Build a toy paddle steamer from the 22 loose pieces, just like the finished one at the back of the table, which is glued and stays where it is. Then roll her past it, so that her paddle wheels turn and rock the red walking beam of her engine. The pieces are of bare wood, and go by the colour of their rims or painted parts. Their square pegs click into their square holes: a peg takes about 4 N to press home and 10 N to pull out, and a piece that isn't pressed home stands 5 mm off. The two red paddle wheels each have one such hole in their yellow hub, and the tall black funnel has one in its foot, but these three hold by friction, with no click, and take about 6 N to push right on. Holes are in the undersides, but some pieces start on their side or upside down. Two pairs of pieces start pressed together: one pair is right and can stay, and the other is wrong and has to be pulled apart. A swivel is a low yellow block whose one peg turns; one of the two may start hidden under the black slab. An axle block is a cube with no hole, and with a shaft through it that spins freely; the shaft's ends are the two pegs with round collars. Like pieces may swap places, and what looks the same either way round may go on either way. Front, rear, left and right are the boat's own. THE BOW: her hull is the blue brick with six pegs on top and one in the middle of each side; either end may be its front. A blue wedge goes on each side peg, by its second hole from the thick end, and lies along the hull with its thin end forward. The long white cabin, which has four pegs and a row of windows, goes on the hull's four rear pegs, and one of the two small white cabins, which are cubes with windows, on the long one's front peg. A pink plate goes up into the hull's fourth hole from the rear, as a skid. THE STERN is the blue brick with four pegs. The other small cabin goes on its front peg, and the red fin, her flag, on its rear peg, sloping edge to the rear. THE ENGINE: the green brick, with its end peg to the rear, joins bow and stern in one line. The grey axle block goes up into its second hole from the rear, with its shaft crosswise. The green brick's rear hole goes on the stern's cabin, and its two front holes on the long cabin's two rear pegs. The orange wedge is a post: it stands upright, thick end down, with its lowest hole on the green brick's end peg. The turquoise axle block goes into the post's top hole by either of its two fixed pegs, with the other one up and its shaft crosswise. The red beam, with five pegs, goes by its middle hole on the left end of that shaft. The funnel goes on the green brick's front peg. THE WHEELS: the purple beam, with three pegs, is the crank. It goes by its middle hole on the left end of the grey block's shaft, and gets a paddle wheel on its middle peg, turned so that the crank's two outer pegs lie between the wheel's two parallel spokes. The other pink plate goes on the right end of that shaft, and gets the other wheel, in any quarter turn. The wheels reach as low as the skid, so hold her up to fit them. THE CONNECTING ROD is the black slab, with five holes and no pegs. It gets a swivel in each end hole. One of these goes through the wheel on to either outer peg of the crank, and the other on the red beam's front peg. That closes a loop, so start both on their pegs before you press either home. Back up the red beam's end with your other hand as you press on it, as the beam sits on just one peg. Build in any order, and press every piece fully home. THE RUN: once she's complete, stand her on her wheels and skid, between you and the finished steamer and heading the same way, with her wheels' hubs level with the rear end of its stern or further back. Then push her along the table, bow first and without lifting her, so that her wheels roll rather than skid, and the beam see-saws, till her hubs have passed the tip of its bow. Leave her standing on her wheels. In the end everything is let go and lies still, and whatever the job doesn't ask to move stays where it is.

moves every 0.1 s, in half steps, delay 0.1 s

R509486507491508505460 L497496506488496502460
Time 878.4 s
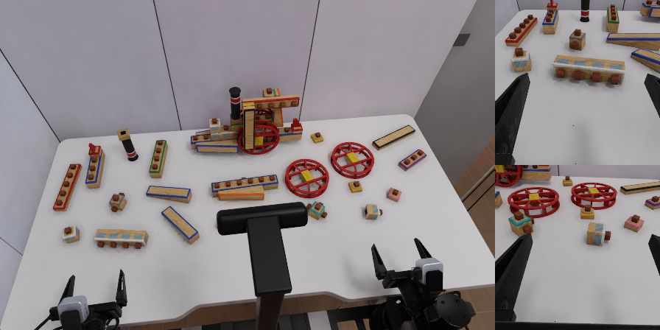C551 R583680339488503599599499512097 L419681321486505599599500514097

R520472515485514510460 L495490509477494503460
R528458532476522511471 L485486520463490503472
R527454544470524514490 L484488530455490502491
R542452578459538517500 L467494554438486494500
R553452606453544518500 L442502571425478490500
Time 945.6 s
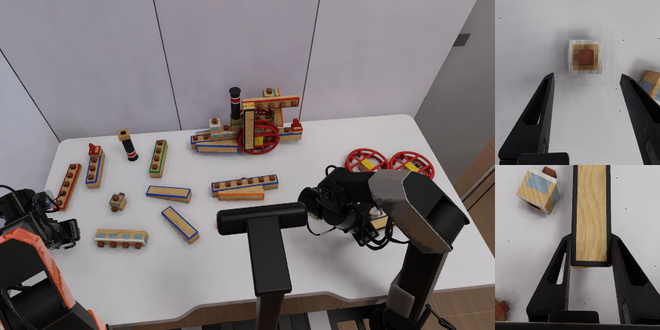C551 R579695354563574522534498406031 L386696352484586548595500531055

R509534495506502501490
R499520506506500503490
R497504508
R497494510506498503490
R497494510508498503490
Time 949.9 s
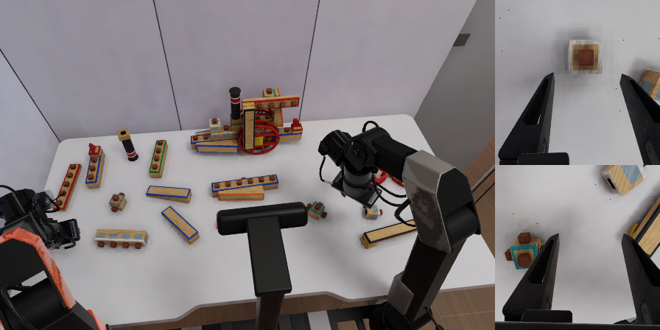C551 R569686373520596518580495440052 L386696352484586548595500531055

R548530593489440511500
R551536585495448509500
R535544553497470506500
R520548531497492504500
R503534508
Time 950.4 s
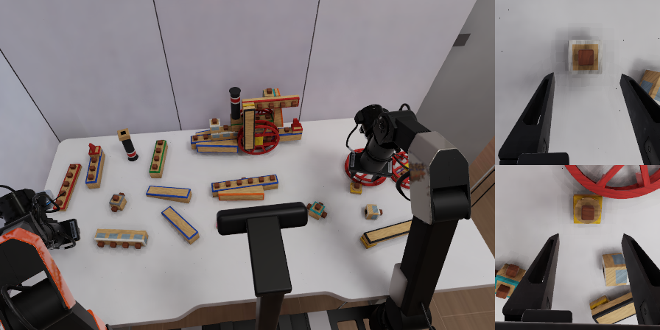C551 R578693391503598518598501481052 L386696352484586548595500531055

R502516502
hold
hold
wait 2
R498512502
R497524504500502500500
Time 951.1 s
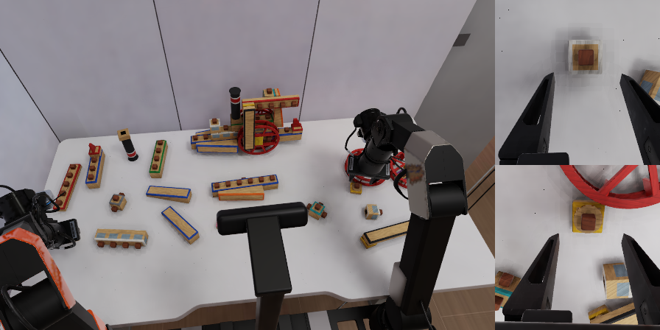C551 R579697392502599516598501482052 L386696352484586548595500531055

R500530502
R500528502500502498500
R502530502
R500532502
R499530504
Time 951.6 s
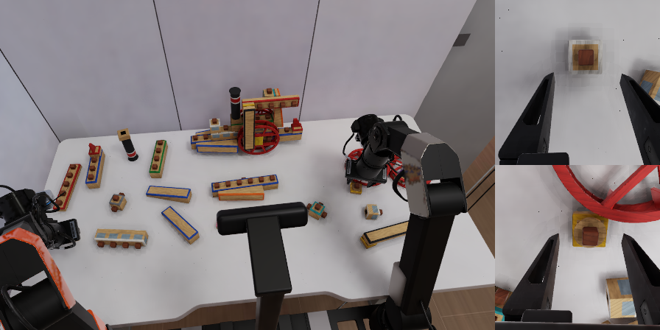C551 R579702393502598518598501481052 L386696352484586548595500531055

R502528502
R502516500
R500508498
hold
hold
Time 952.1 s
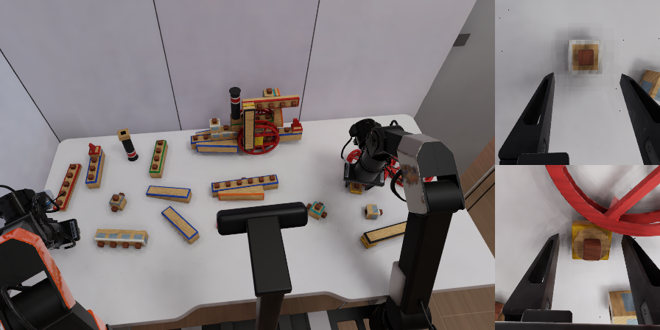C551 R579706394503598517598501481052 L386696352484586548595500531055

R500504500
R500506500
R498506498
hold
hold
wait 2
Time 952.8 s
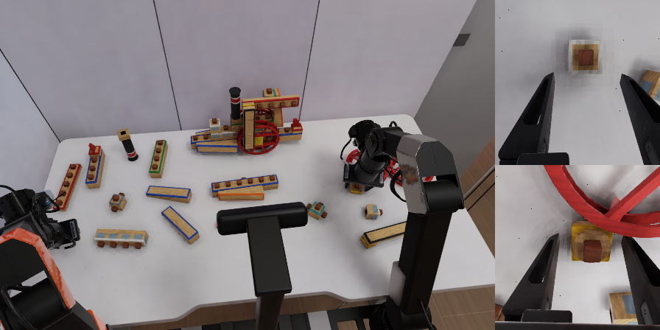C551 R579707394503599517598501481052 L386696352484586548595500531055

R500500500498500500460
R500500500498500500460
R500500500498500500463
R500500502500500500470
R500500502500500500470
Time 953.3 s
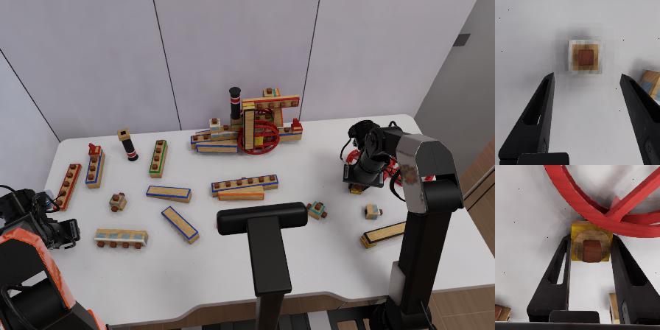C551 R579707393503599516598500481031 L386696352484586548595500531055

R500500500500500500470
R500480500
R500460500502500500490
R499454504
R500458502
R500474502
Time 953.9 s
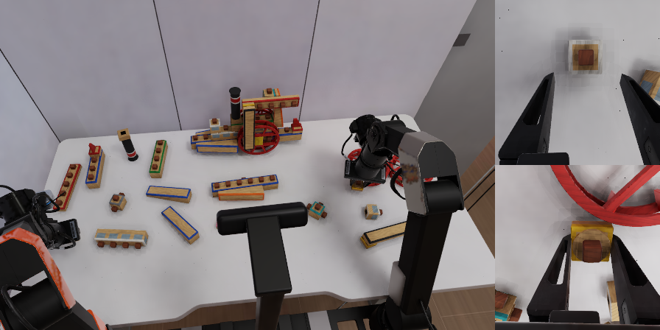C551 R579702393503599516598500481031 L386696352484586548595500531055

R500488502
R500496500
hold
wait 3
R527498493
R552500487500504500490
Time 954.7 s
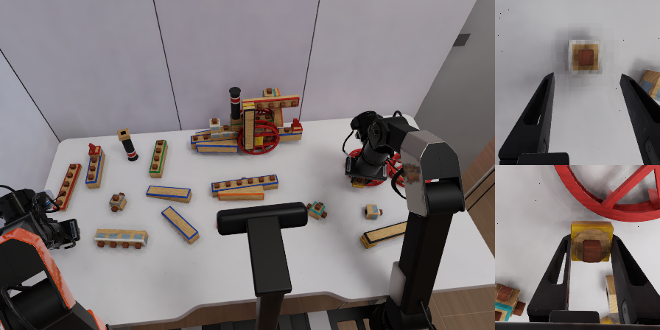C551 R579700394503599517598500481031 L386696352484586548595500531055

R590496471500510502490
R610494460500510502490
R607498455502514500490
R584508459504512501490
R544526473502506500490
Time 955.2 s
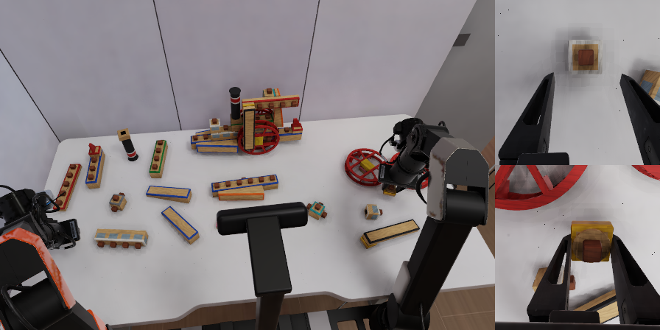C551 R601700386503599516597501475031 L386696352484586548595500531055

R518542486
R503532496
R501514496
hold
hold
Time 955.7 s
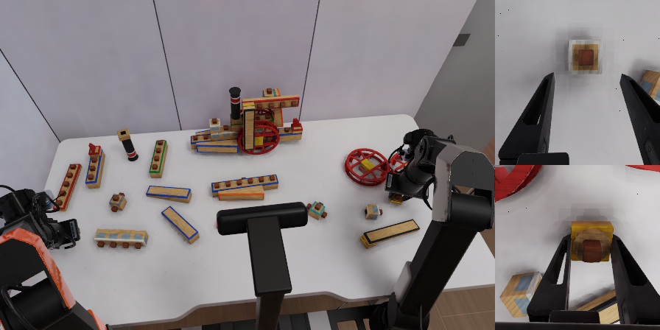C551 R605705384504598517596501473031 L386696352484586548595500531055

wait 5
R500508498
R500512498
R500514498
R500514498498502500490
R500508498
hold
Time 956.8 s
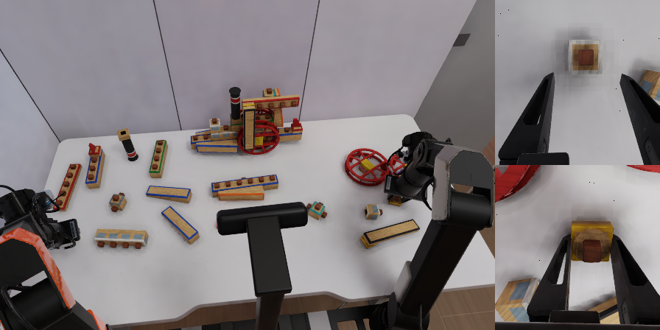C551 R605707384504598517596501473031 L386696352484586548595500531055

hold
hold
R500502500498500500522
R500502500498500500522
R500502500500500500518
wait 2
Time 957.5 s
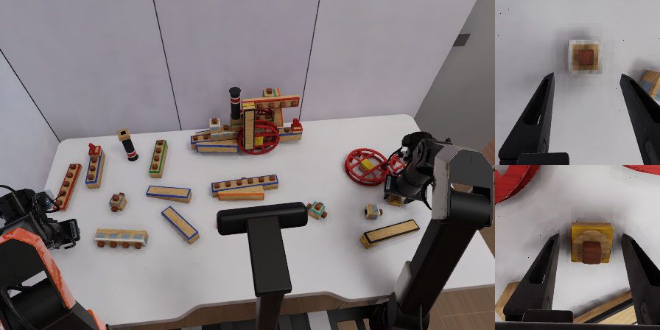C551 R605708384504598517596501473051 L386696352484586548595500531055

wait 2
R499468496
R497436492502498500500
R508430485499518508500
R518438474492538513500
R529462459481558520500
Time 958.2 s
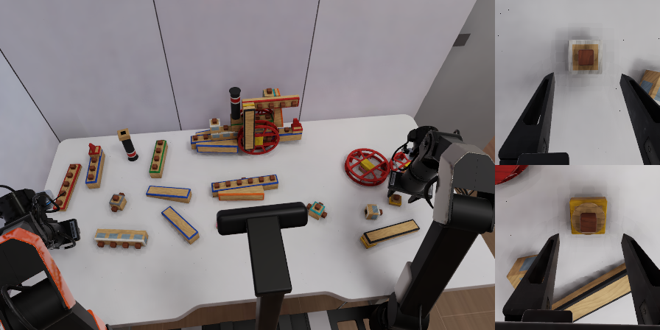C551 R605700379501599511593503464052 L386696352484586548595500531055

R532476456477570525500
R532482454472574527500
R528480455472574527500
R521482460475568523500
R517484466475560519500
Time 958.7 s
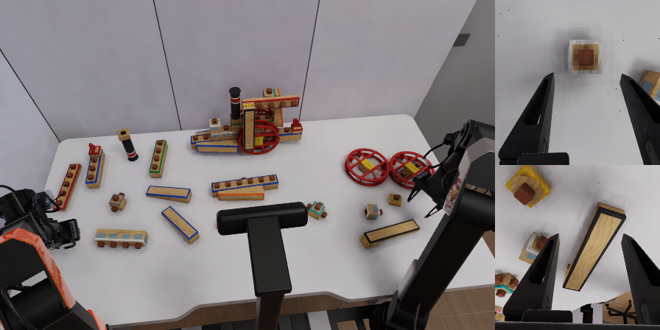C551 R611693367480598494553506415052 L386696352484586548595500531055

R505506478487536510500
R497526490496516503500
R492520497
R498504502
R501496504
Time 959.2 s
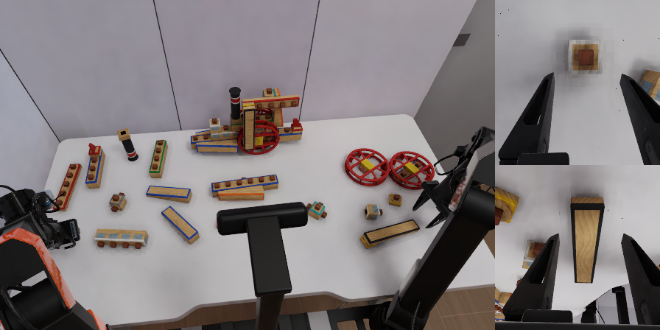C551 R612696362471595489531499405052 L386696352484586548595500531055

R499496504
R499496504
R501496504
R501496504
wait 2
R496512499
R492526499
R489530494
R491528495
R491526495
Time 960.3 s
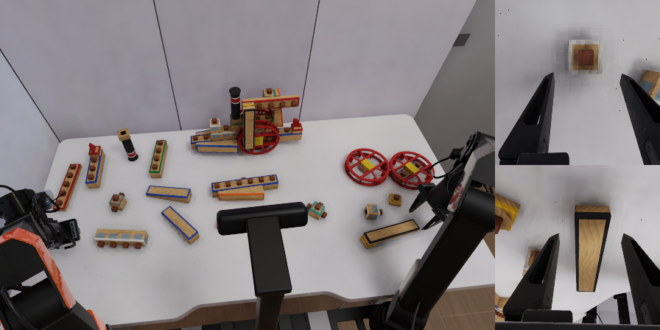C551 R611700363472596491531500405052 L386696352484586548595500531055

R491528495
R491526495
R491524495
R495516495
R496506497
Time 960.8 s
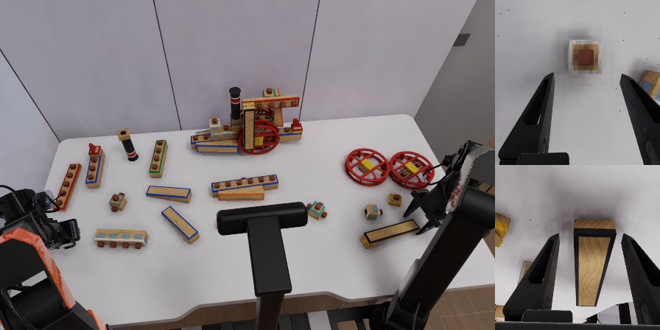C551 R609706362472596491531500405052 L386696352484586548595500531055

hold
hold
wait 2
R500502498500500500460
R500502498500500500460
R500502498500500500463
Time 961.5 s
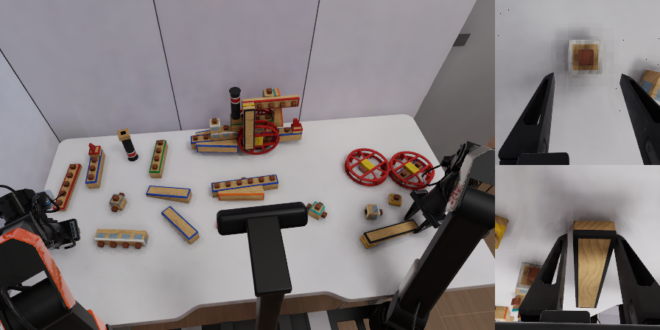C551 R609706362472596491531500405035 L386696352484586548595500531055

R500500498500500500470
R500500500500500500470
R500500500500500500470
R500482500
R500462502
R501456504
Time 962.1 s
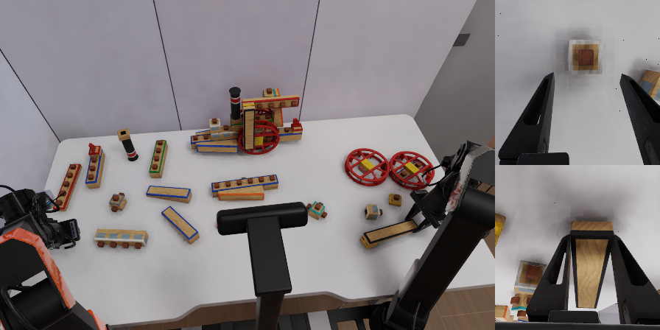C551 R608705362471595490531499405032 L386696352484586548595500531055

R503460504
R502476502
R502488502
R502496502
R502496502
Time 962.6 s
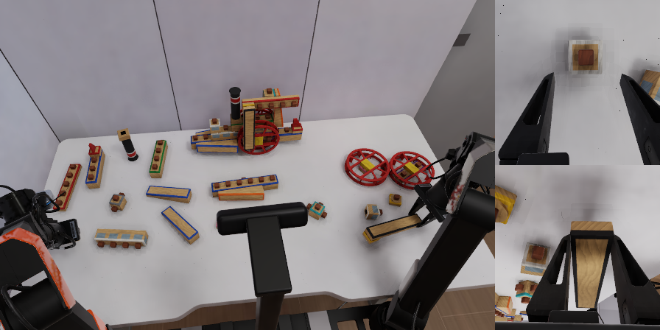C551 R609699362472595491531500405032 L386696352484586548595500531055

hold
hold
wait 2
R499484520499514496490
R501468540497528490490
R493458568502544486490
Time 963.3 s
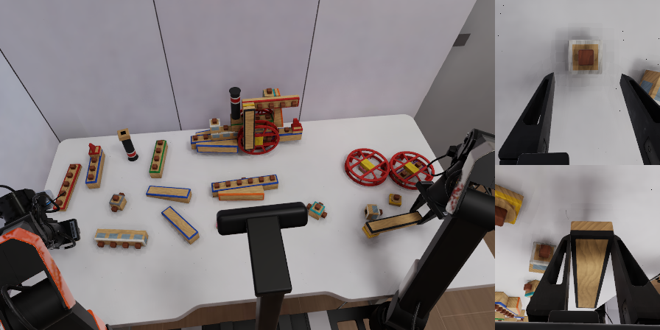C551 R609696365473596492523499403032 L386696352484586548595500531055

R485456581502558484490
R481486580504556486490
R478516576505550491490
R486540547503530496490
R491548521500510500490
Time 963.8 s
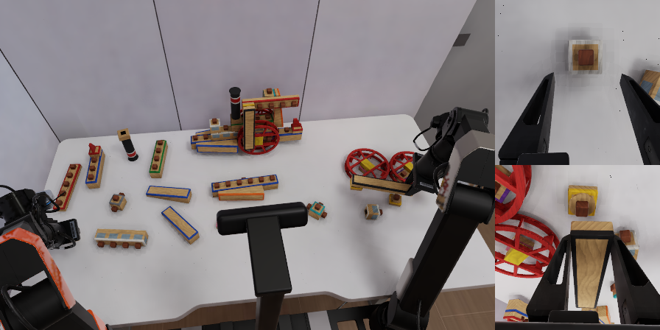C551 R606691382483598506475502403032 L386696352484586548595500531055

R497534504
R498516502
R498506502
R498504502
hold
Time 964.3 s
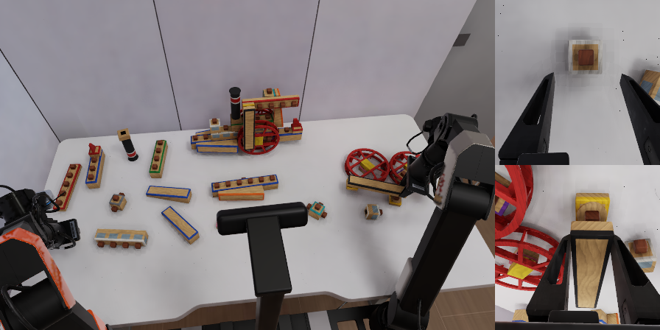C551 R605697384483598506472501404032 L386696352484586548595500531055

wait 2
R498510498500498500490
R496520497500494498490
R496514497
R498504500
hold
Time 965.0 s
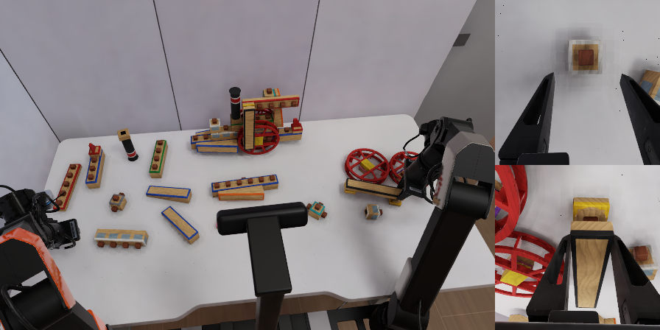C551 R604699384484599505474501404032 L386696352484586548595500531055

hold
R502502500
R502504500
R500506500
R500506498
R500508498
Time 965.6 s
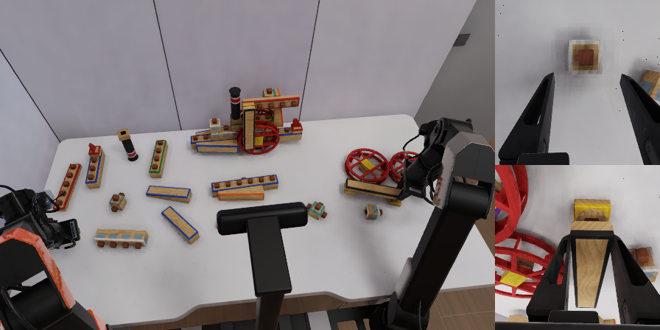C551 R604700384484599505474501403032 L386696352484586548595500531055

R500508498
R500506500
hold
hold
hold
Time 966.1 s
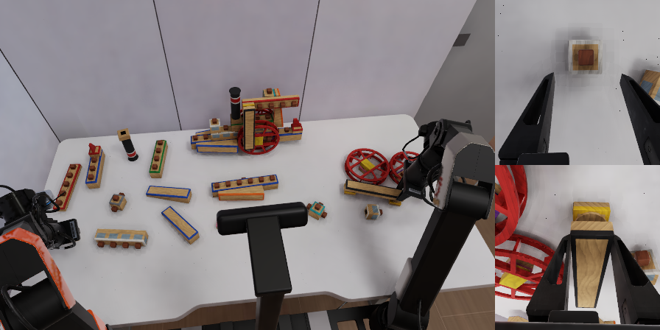C551 R605701384484599506474502403032 L386696352484586548595500531055

hold
R500504500
R500506500
R500512498
R500518498
R500514498
R500508498
